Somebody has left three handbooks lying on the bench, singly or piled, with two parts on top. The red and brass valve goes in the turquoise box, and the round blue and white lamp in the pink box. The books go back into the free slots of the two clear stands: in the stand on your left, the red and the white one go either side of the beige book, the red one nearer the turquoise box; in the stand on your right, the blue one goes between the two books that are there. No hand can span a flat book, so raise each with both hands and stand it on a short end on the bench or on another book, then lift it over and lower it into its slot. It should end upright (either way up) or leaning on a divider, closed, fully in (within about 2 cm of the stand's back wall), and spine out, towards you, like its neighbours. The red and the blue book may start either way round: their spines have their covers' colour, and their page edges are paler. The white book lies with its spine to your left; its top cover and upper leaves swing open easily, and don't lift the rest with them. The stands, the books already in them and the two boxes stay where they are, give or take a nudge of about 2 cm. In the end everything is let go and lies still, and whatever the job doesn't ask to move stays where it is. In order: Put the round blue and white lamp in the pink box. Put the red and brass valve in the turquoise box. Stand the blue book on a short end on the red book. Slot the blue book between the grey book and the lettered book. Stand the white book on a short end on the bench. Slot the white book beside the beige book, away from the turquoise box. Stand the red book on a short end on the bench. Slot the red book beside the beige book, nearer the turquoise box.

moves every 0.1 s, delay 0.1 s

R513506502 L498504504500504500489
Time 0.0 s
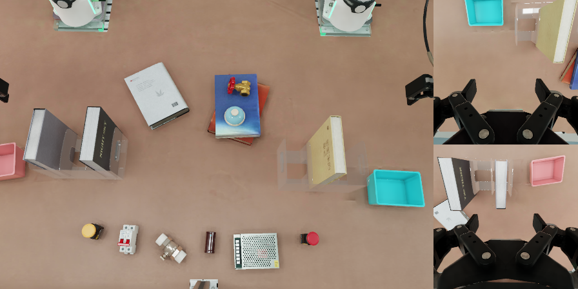C572 R370663330496600505400496499088e363594444 L616661325504600507400504507089e623593441

R526512505 L495508507500508500489
R538517506500499500500 L493512510500512501490
R545520508 L491514513499514501500
R546520508499500499500 L491513515499515501500
R545520508 L491511518498515501500
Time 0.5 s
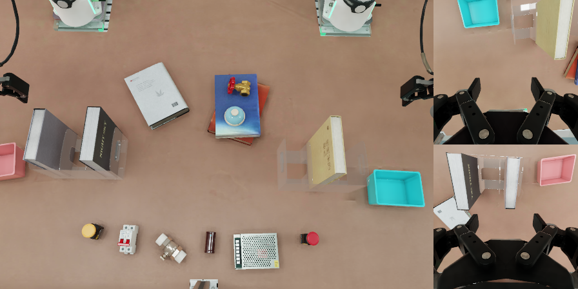C572 R380668331496600506400496497088e365594444 L614666326505600508402503517078e623593441

R543519508498500499500 L491509520498515501500
R543519509 L491508521498515501500
R544518509 L491508522498515501500
R544518510 L491508521498516501500
R544518509499500498500 L491509521498516501500
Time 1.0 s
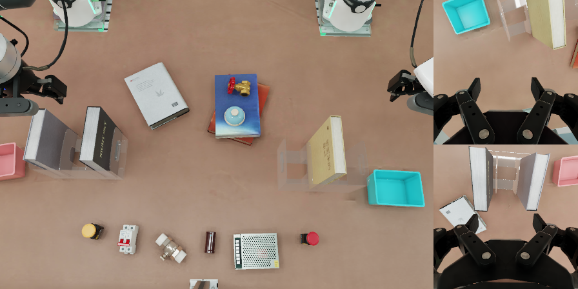C572 R396676334496600504400496496088e368594445 L611671331505600507406502535078e622592445

R544519508 L491509520498515501500
R544520507 L491509520498515501500
R545520507 L491509520498515501500
R545520507500500498500 L491509520498515502500
R546520506 L491509520498515502500
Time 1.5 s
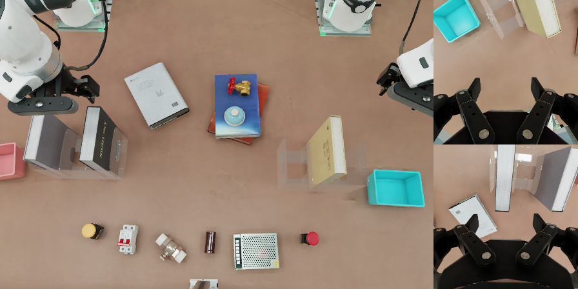C572 R412683337496600504400496494088e370595443 L608677335505600506414501551078e622591450

R545520506 L491509520498515502500
R545520506 L490509520498515502500
R545520506499500499500 L490509520498515502500
R544519505 L489509520498515502500
R544519505 L489509520498515502500
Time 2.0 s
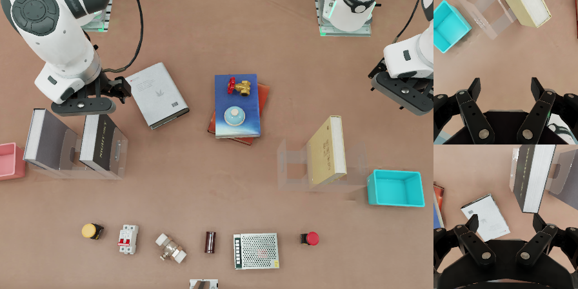C572 R428690341498600504400498493088e374596440 L605682340505600505425501566078e622591453

R543519504 L489508520498515502500
R543518502498500500500 L489508520498515503500
R543518501 L490508520498515503500
R544517499 L490508520498515503500
R544517499498499501500 L489508520498515503500
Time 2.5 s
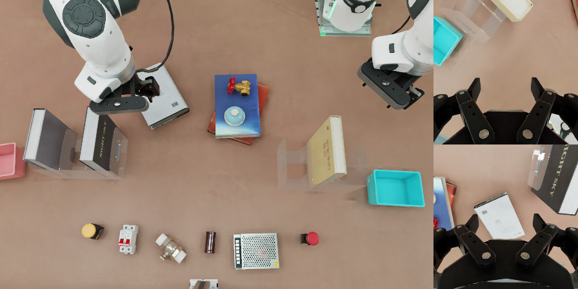C572 R444698345499600504400499492088e378599436 L602688344506600504438500578078e622590457

R545517498 L488508520498515503500
R546517498 L488508520499515503500
R546517498 L488508520499515503500
R547518498498500500500 L488508520499514504500
R547518498 L487508519498514504500
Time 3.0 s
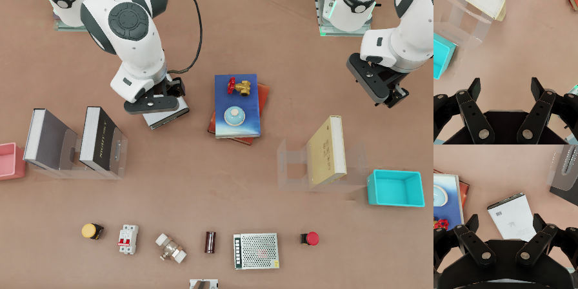C572 R460705348499600503400499490088e384603430 L599693349506600504453499588078e622590459

R547518498498499499500 L488508519498514504500
R547517498 L488508520498515504500
R547517498 L488507520498515504500
R548517498 L488507520498515504500
R549518499498500500500 L488507520498514503500
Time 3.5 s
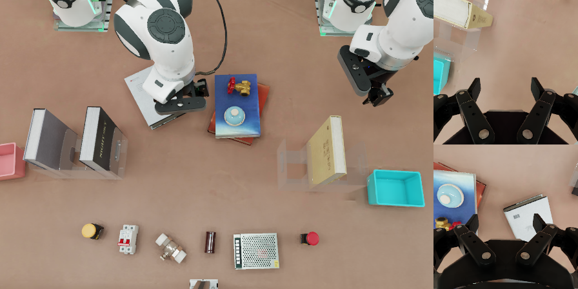C572 R475713351499600503401500489088e391610425 L596698353505600503470499595078e623590461

R549518499 L488507520499514503500
R549518499499499500500 L488508520499514504500
R549518498 L488508519499515504500
R548518498 L489508519498515504500
R547518498499500500500 L489507519498515504500
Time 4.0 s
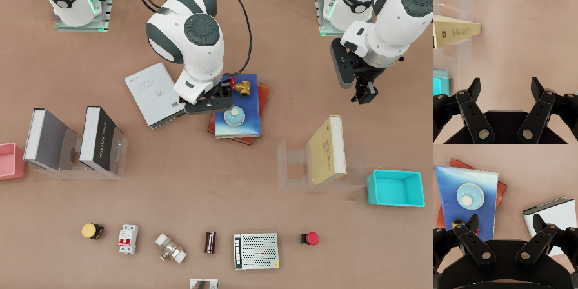C572 R492720354500600502401500487088e401618421 L593704358504600503487498599078e623590463

R546518499 L489507519498514504500
R533512497 L491502516498510504500
R530511496 L492501515498509503500
R526509495 L493500514499509503500
R525508495498501501500 L493501513499509503500
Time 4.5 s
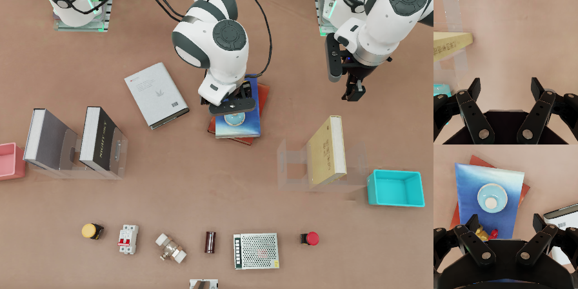C572 R506727356501600502401502486088e409628418 L590708362504600502502498600078e623590464

R520505495 L495499511499507503500
R514508494 L495500509498504504500
R509509494 L496500508498503504500
R505510493 L496500508498502503500
R504510493 L497500508499502503500
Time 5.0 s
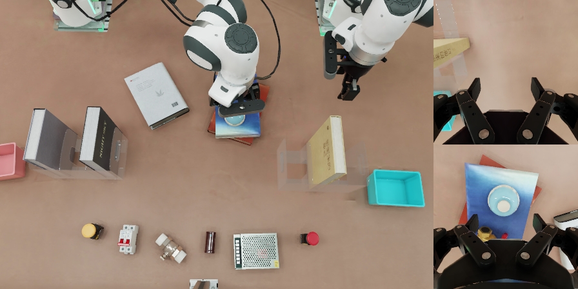C572 R511731357502600502401502486088e413634418 L589711364503600502509498600078e623590464

R504509493 L496499507499501503500
R505508493 L496499506499501503500
R506507494 L496499506499501503500
R506506494 L496500506499502503500
R506504493 L496499505499501503500
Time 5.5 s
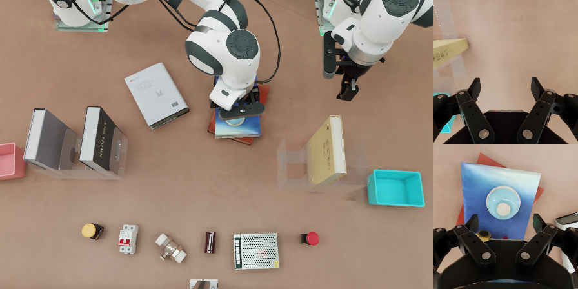C572 R512735357501600503401501486088e414637417 L589712365503600502509498600078e623590464

R505501493497501500500 L496498505499501503500
R505499492497501500500 L496497504499501503500
R505498492 L496496504499501503500
R504498493 L496496504499501503500
R504499493 L496496504499501503500
R504499493 L496496504499501503500
R504499493 L496496504499501503500
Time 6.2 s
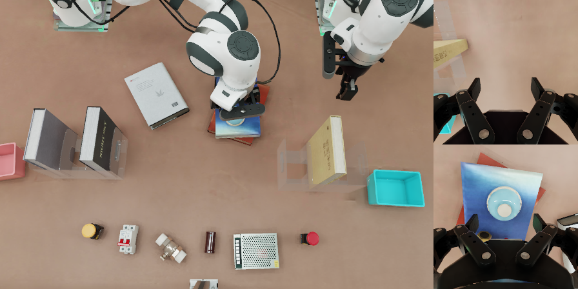C572 R512736357501600503401501486088e415637417 L589712365503600501510498599078e623590464

R504499493 L498496504
R504499493 L500496504
R504499493 L501496504
R504499494 L501497503
R503500496 L500497502
